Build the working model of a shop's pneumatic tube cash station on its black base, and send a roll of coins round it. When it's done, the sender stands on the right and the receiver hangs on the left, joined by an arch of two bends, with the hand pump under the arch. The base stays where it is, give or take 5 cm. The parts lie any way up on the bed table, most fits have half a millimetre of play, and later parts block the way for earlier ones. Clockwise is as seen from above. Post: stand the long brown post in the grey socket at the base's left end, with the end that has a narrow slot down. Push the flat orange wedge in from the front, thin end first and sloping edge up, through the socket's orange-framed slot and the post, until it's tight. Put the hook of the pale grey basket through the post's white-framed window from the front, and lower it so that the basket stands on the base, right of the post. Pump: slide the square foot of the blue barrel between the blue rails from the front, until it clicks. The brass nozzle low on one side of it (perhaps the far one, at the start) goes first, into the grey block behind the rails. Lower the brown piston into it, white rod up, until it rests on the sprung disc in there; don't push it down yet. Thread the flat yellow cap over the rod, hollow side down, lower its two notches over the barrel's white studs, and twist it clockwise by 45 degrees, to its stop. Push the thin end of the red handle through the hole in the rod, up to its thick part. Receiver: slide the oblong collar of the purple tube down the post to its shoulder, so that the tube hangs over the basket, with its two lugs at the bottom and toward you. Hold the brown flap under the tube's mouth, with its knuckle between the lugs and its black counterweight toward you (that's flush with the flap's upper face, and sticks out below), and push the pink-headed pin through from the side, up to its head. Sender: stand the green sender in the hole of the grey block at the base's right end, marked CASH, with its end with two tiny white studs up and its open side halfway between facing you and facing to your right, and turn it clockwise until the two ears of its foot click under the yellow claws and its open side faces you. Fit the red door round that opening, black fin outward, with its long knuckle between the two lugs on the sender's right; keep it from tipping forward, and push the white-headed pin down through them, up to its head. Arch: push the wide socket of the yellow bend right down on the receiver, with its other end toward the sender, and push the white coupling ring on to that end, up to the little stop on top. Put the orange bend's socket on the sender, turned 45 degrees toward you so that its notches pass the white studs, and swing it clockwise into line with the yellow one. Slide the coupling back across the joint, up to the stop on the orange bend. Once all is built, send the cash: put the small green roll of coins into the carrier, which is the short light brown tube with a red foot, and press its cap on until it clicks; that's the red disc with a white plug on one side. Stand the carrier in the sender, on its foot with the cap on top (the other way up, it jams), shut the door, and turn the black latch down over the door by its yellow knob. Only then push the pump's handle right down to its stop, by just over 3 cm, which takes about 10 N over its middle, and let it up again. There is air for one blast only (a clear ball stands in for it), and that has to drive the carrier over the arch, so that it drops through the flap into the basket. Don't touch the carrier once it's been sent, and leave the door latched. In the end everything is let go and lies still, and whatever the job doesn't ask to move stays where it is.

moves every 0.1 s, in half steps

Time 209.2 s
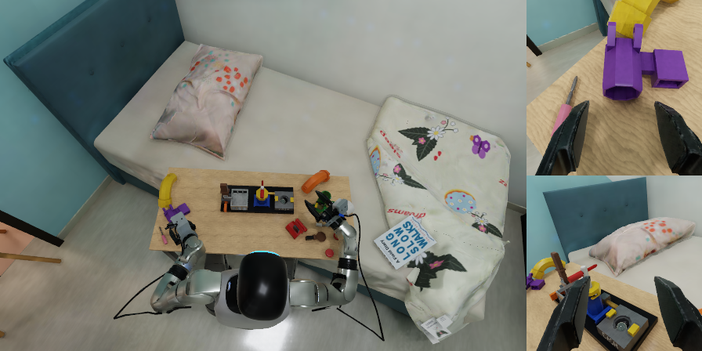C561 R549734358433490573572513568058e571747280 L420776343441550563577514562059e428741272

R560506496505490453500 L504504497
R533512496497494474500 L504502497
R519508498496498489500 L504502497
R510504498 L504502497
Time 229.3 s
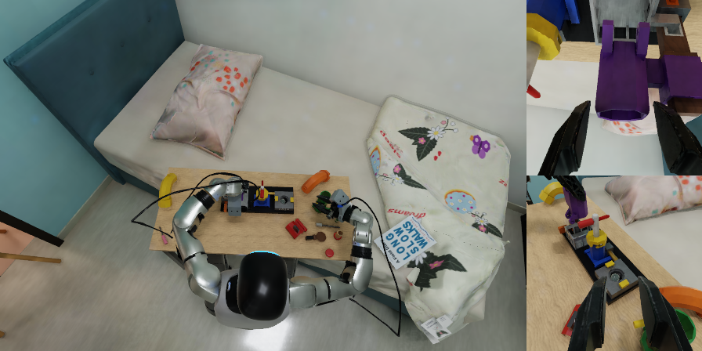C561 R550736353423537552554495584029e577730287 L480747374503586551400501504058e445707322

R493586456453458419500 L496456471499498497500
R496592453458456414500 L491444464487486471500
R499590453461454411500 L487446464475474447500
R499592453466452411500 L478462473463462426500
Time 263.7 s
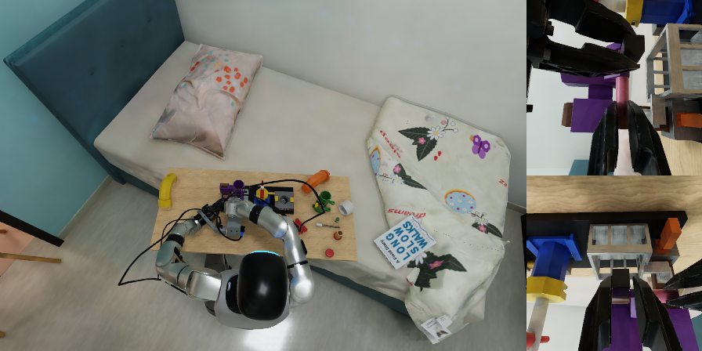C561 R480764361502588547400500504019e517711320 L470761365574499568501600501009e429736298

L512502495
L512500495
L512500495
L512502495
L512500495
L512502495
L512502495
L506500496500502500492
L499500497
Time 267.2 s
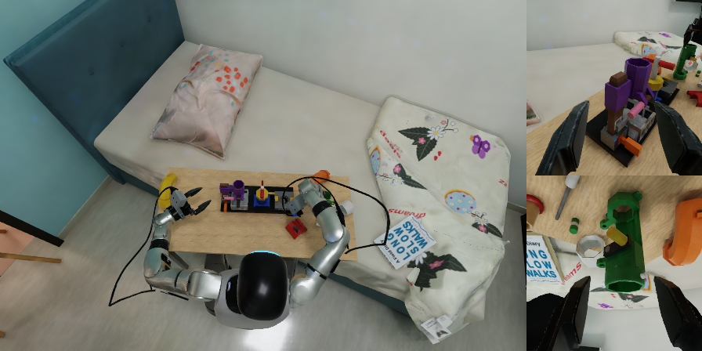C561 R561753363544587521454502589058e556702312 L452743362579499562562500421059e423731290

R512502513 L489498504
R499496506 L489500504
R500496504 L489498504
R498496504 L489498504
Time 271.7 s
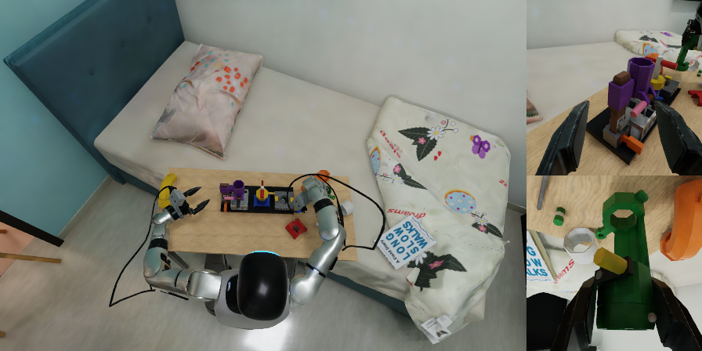C561 R564752369543586526449499586045e555704314 L451743362578500562562500422059e423731290

R402426509497422501490
R381436510496406498490
R371466512496396498490
R368490514498394499490
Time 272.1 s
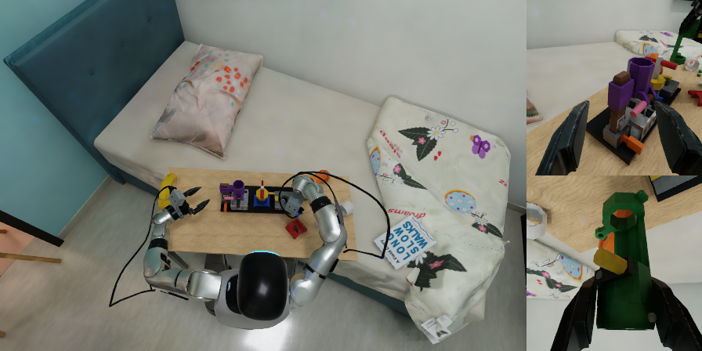C561 R544743371524586544412501547045e553698312 L451743362578500562562500422059e423731290

R383516511498406499490
R401526511500420500490
R439538505500450500490
R469542505500474500490
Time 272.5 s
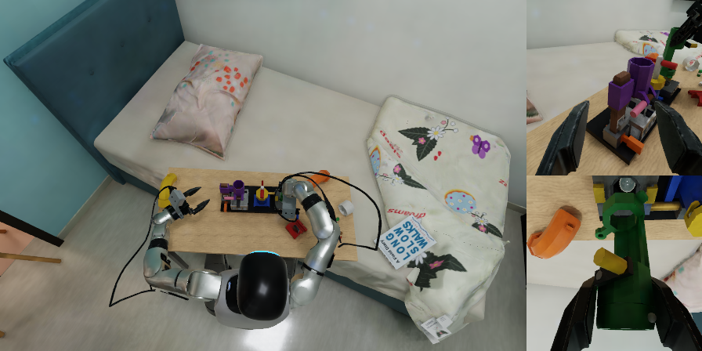C561 R528748373503587549400501505045e549699315 L451743362578500562562500422059e423731290

R487528503499490502490
R493510501
R496500500
hold
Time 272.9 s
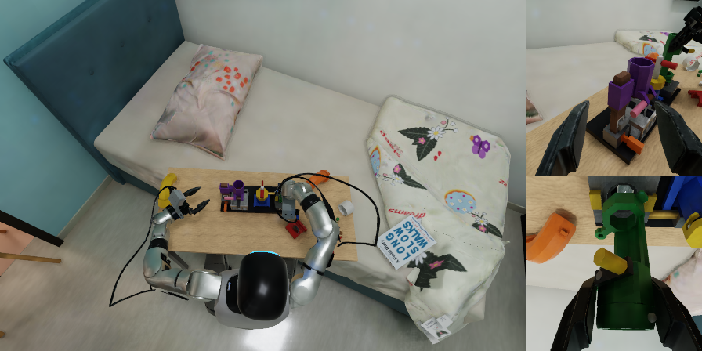C561 R527751373502587549400501502045e549700316 L451743362578500562562500422059e423731290

hold
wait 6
R500510500499500497490
R501520498
R502522496498500495490
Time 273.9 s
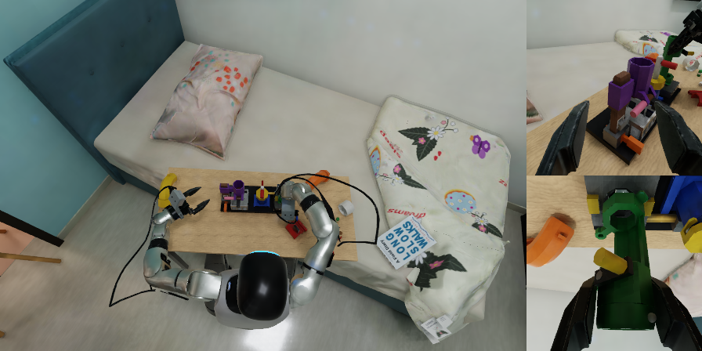C561 R527752373502587548400501502045e549701316 L451743362578500562562500422059e423731290

R502520496
R504518497
R502518496496500498490
R504516496
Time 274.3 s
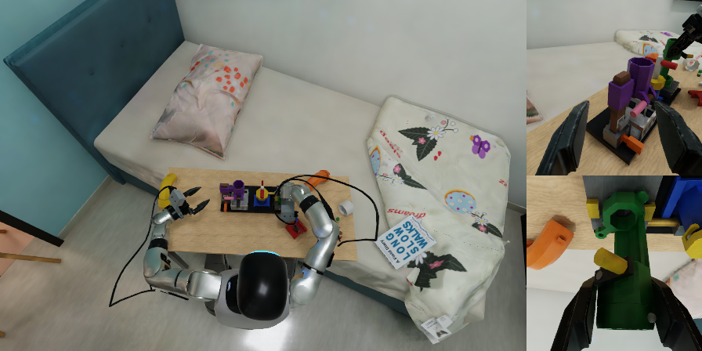C561 R527754373502587549400501502045e549702316 L451743362578500562562500422059e423731290

R504516496
R504516496
R503516495
R504516496
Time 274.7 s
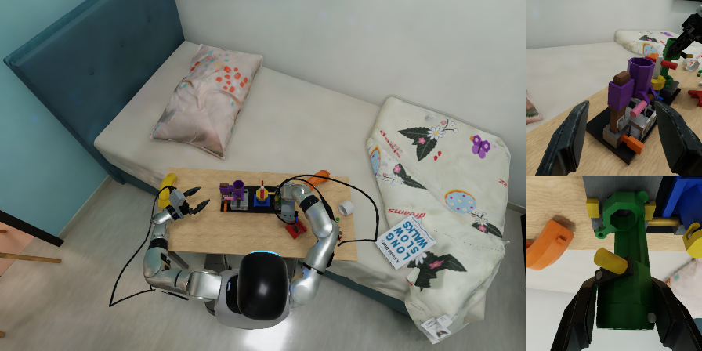C561 R527754373502587549400501502045e549702316 L451743362578500562562500422059e423731290

R504514496
R505516494
R504516493
R503514495
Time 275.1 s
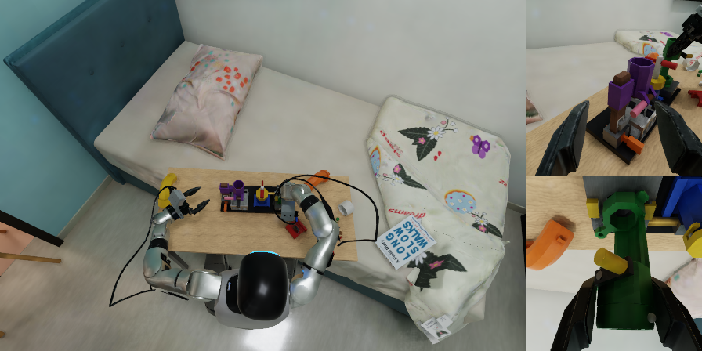C561 R527754373502587549400501502045e549702316 L451743362578500562562500422059e423731290

R503516495
R503516495
R504514493
R504516493
R503520490496498496490
R502526487494496495490
R502526487494496495490
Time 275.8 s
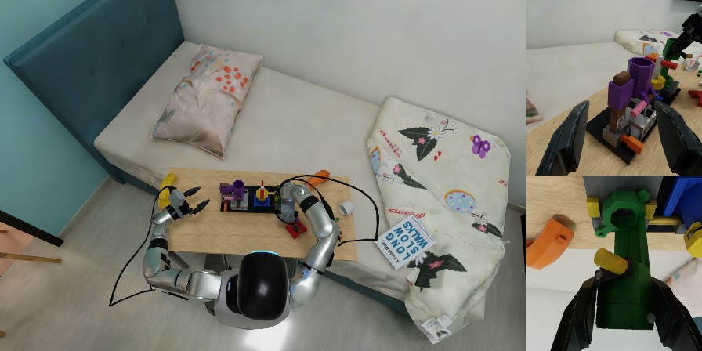C561 R527754373502587550400501503045e549702316 L451743362578500562562500422059e423731290

R504524488492496494490
R504524488491496496490
R501518489493498496490
R501518489495498497490
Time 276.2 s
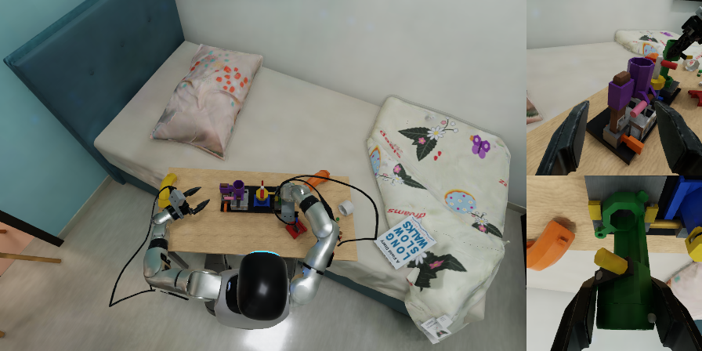C561 R527755373503587549400502502045e549702316 L451743362578500562562500422059e423731290

R501518489495498497490
R501518489495498497490
R501518489493498496490
R503518490493498496490
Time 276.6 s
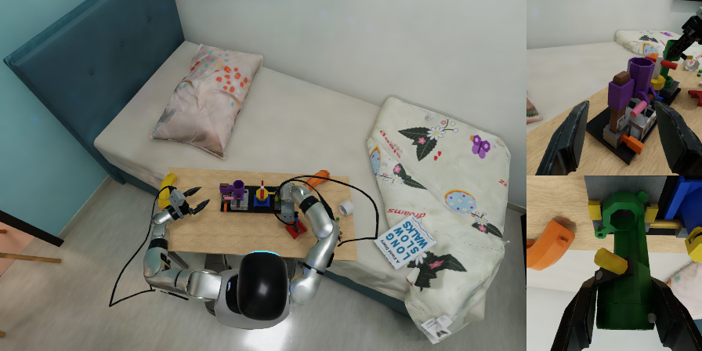C561 R527755373503587549400502502045e549702316 L451743362578500562562500422059e423731290

R503518490493498496490
R503518490493498496490
R503518490493498496490
R504518491495498497490
R503518490495498497490
R500518491493498496490
R501518489493498496490
R503518490492498498490
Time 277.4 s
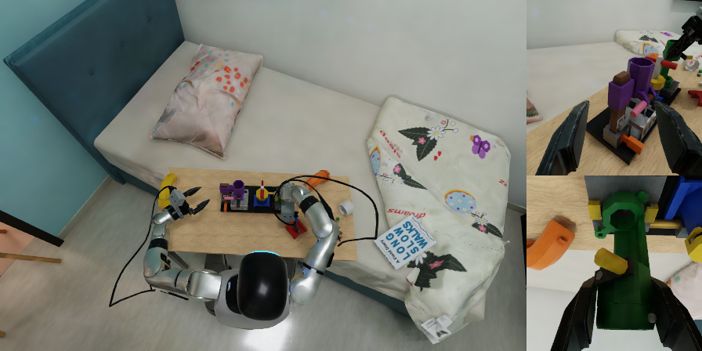C561 R527755373503587549400503502045e549702316 L451743362578500562562500422059e423731290

R503518490495498497490
R503518490495498497490
R503518490493498496490
R501518489493498496490
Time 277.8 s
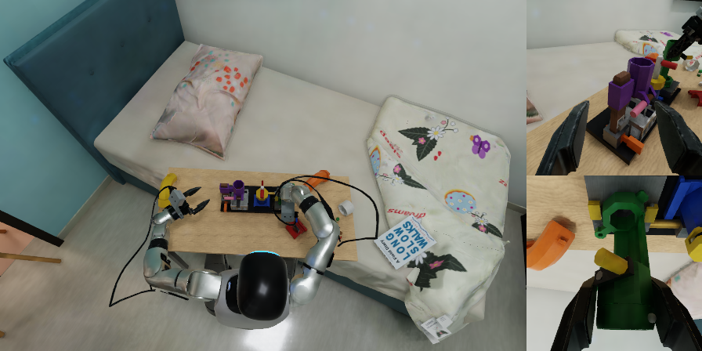C561 R527755373503587549400502502045e549702316 L451743362578500562562500422059e423731290

R503518490492498498490
R503518490493498496490
R503518490493498496490
R503518490495498497490
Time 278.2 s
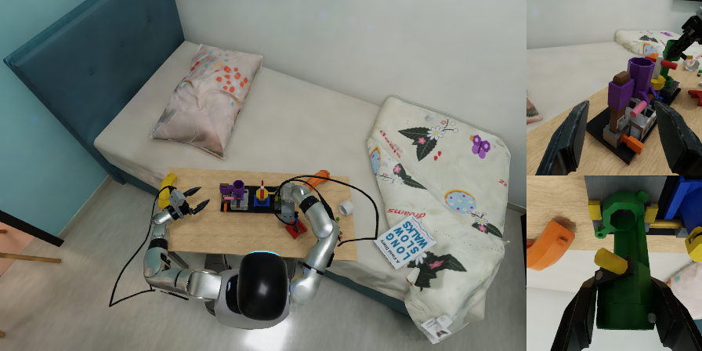C561 R527755373503587549400502502045e549702316 L451743362578500562562500422059e423731290

R503518490495498497490
R501512494496514498490
R500506496496530500490
R502508496496544500490
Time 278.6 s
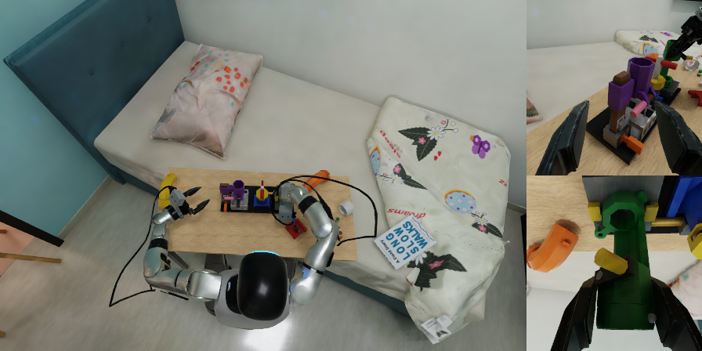C561 R527755373508587549401503512045e548702317 L451743362578500562562500422059e423731290

R503508495496548500490
R503508495497550501490
R501508494497550501490
R501508494497552501490
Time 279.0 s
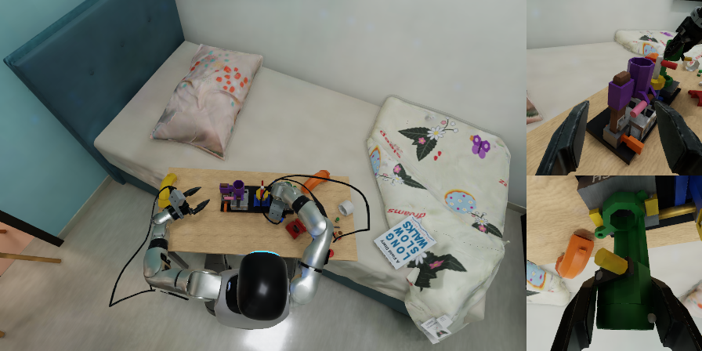C561 R527755372523587545408503540045e544703318 L451743362578500562562500422059e423731290

R503508495496552503490
R503508495496552503490
R501508494496550503490
R501508494497546501490
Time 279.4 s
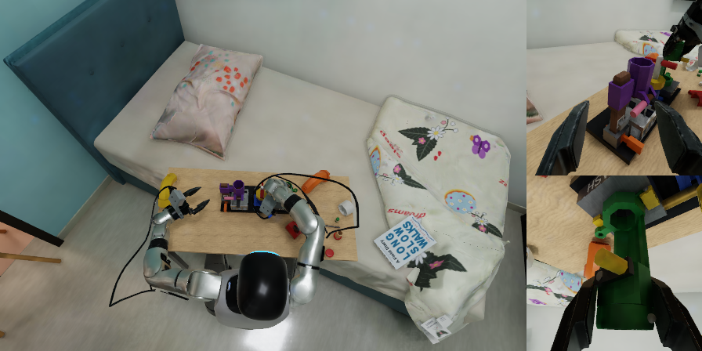C561 R528755372535586536425503566045e539705320 L451743362578500562562500422059e423731290

R501508494497540501490
R502508496497524501490
R500508496496512503490
R500508496498508504490
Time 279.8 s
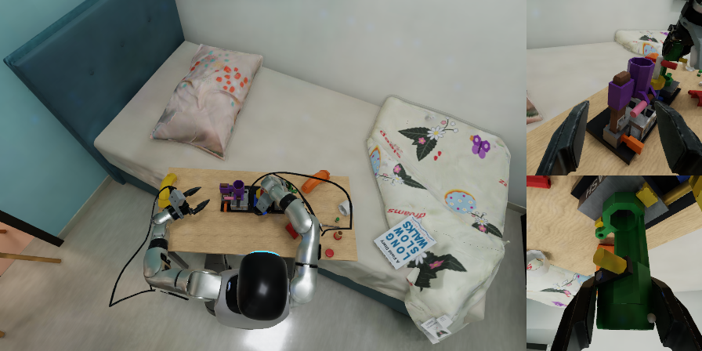C561 R527755372539586532432503574045e536707321 L451743362578500562562500422059e423731290

R500508496499506502490
R500508496
R502508496
R502508496
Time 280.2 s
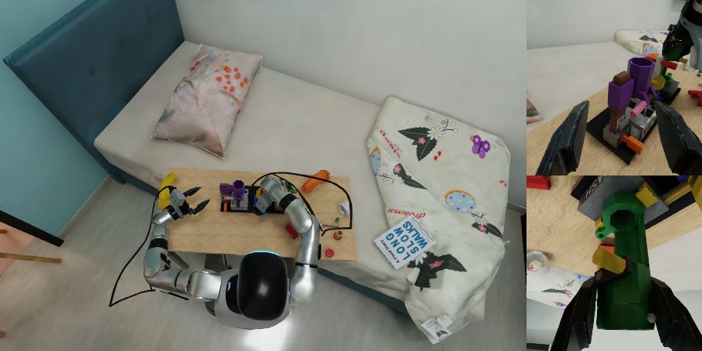C561 R527755372539586532433503575045e536707321 L451743362578500562562500422059e423731290

R502508496
R502508496
R502508496
R502508496
R502508496
R502508496
R501504498
R502500501500500500490
R502500501500500500518
R500500500500500500518
R502500501501498498515
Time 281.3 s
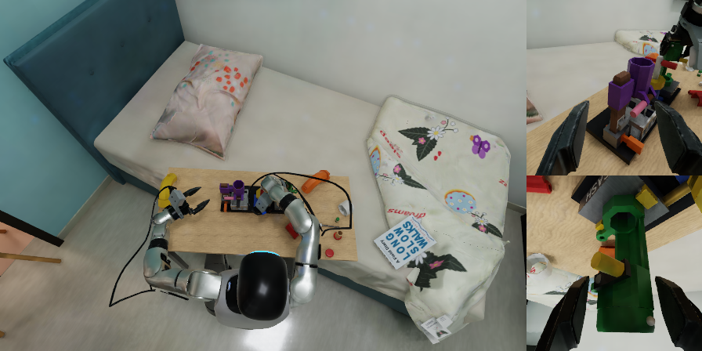C561 R527755372539587531435502576061e535707321 L451743362578500562562500422059e423731290

R502496501
R502496501
R504494502
R503494504
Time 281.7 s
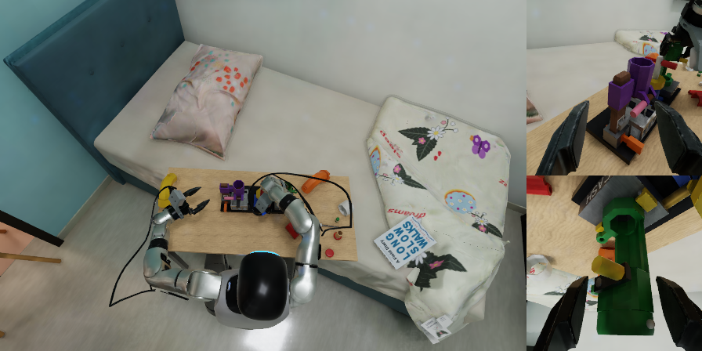C561 R527756372538587531434502575062e536707321 L451743362578500562562500422059e423730290

R493472496 L532504489496500504484
R484452487500500500500 L564508478494500508484
R467436481498504517500 L613518462488502514491
R454434479495510533500 L638524457487504516500
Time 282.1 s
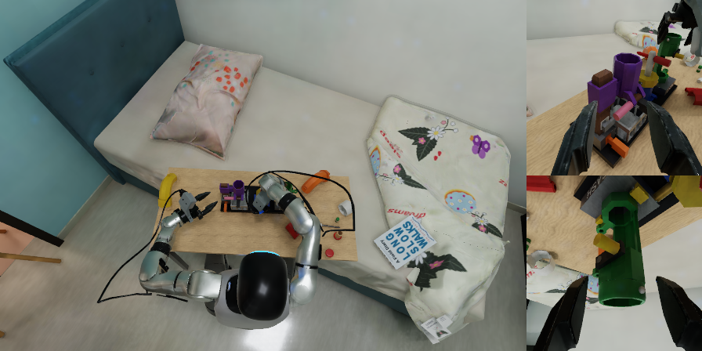C561 R524748370535589530436499577062e536703320 L462745359577508563563499423044e421729287

R462444479495520560500e527462482 L650530450486504520500
R473454482496530581500e555470478 L649536447486504520500
R492470480498534593500 L648544446483504521500
R497480479499534596500 L645548447483504521500
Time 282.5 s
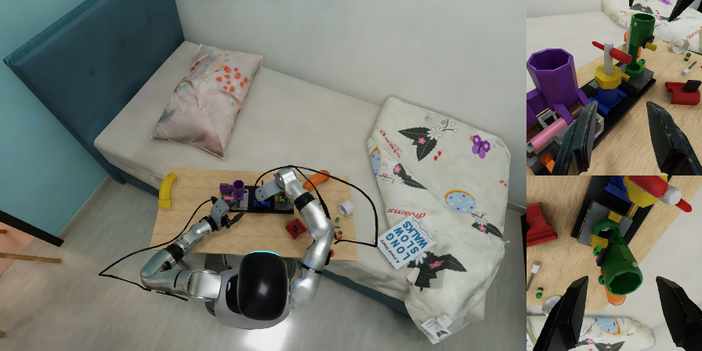C561 R523741367496596526460475588062e547699315 L488750351576522561563499422044e423730289

R504482478502534595500 L641556445482502522500
R508482479502534595500 L638562444484502523500
R513482479505534594500 L634568442483504525500e592576553
R519480480508534596500 L631572444483504525500
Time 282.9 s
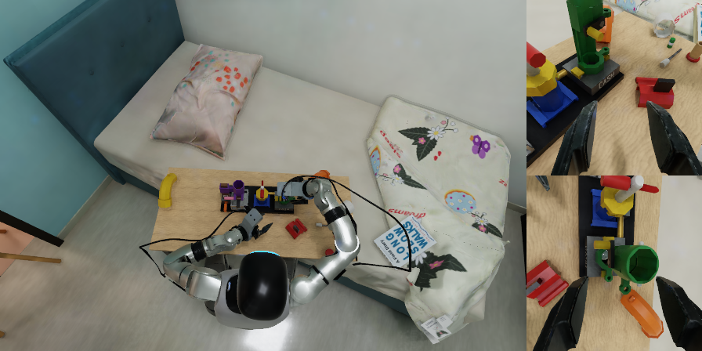C561 R531741364452581534506464593062e566706305 L513759342574536557562498421044e436742299

R526480479510534597500 L614568452486502524500
R529476481514532598500 L599566458488502523500
R539474484516532597500 L574552468493502519500
R549470487521534597500 L557540475496502513500
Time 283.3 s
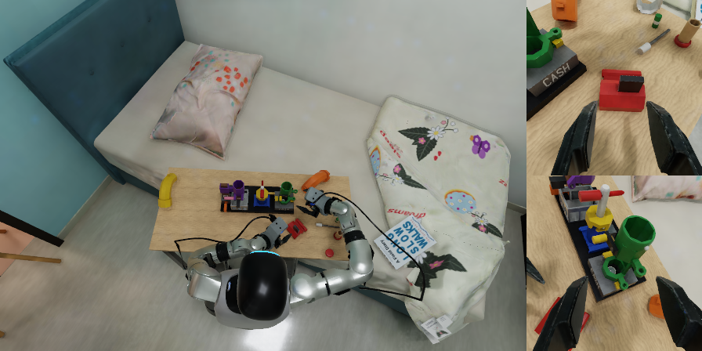C561 R540744359427545551547479586062e576715291 L530769336569548554562499421044e452749303

R556472490522534589500 L530522484498502508500
R568478494521534580500 L517506488
R566482497520526559500 L512496490
R561486499519520543500 L512494490504504497500
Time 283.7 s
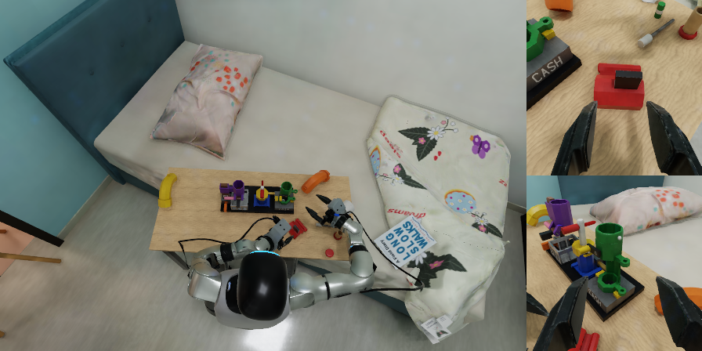C561 R551744357427509567568499574062e577721287 L531771336567551554563500422044e455750303

R538486501513512522500 L512494490
R520488501509506509500 L513490491504504497500
R506488501505502503500e501508494 L512492490
R504492500 L512492490
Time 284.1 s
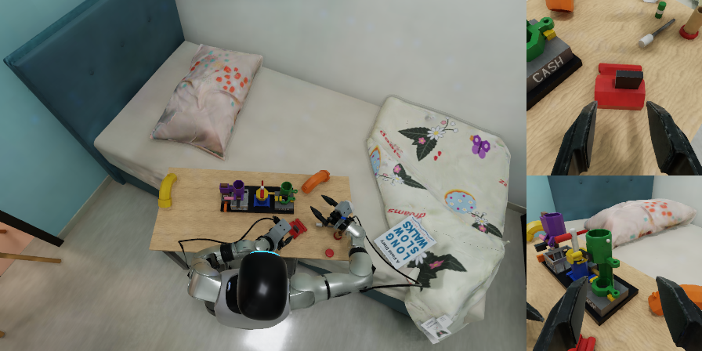C561 R554744357429502571571503571062e577723287 L531771336567551554563501422044e455750303

R499488502 L513492488
R496486503507498499500 L513492488
R498492499 L513492488502506496500
R500492500 L513492488501506498500
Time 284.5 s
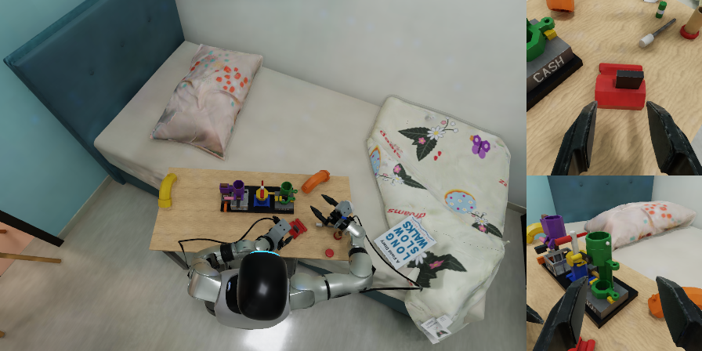C561 R554743357429501571571502571062e577723287 L531772336567551554563501422044e455750303

R500494500 L514492489
R500494500 L514490489
R498494499 L514490489
R498494499 L514490489502504496500
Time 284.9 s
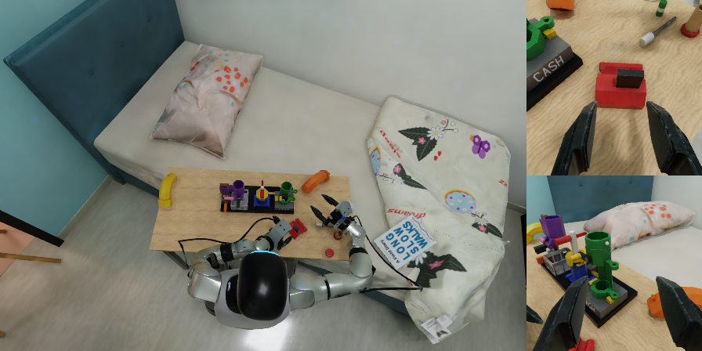C561 R554743357429501571571502571062e577723287 L531772336567551554563501422044e455750303

R498494499 L514490489502504496500
R498494499 L514490489502504496500
R498494499 L514490489500504496500
R498494499 L514490489500504496500
R498496499 L514490489500504496500
L514490489502504496500
L514490489502504496500
